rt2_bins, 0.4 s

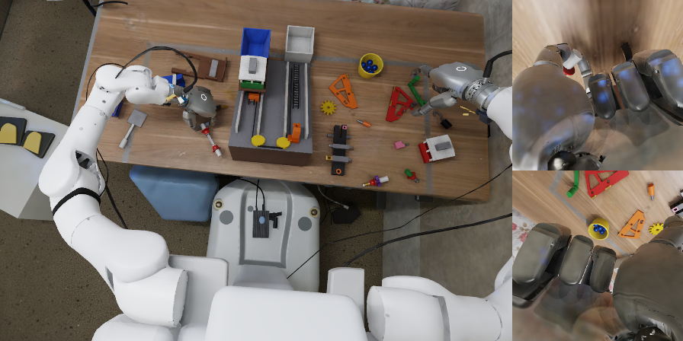R 507 -368 248, 0 0 -100, -100 -1 0, 95, tips -76 -108 235, -75 -223 234, -29 -143 139, -8 -144 134, 11 -149 126. L 442 250 37, -15 21 -97, 58 -77 -26, 12, tips -59 156 217, -60 178 219, -33 153 124, -12 156 120, 8 161 112. Camera 107 43 1037, 20 2 -98, 8 -100 0

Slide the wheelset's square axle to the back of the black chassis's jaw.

0 128 128 128 128 128 128 0 128 128 128 128 128 128 128 128 128 128 128 128 128 128 128 128 129 128 128 128 128 255 128 128 128 128 128 128 128 128 128 128 128 128 128 128 128
